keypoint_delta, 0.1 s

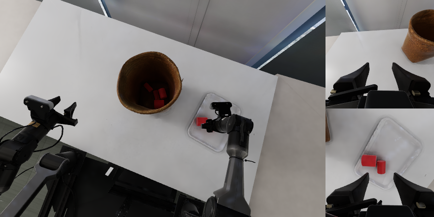R 242 736 72, 0 100 9, 100 -1 6, 64. L -359 598 143, 21 60 77, 94 10 -33, 62. Camera 843, 0 98 20, 100 0 0

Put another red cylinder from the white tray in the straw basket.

R504519499493499496502501496 L500500500504501499496500502
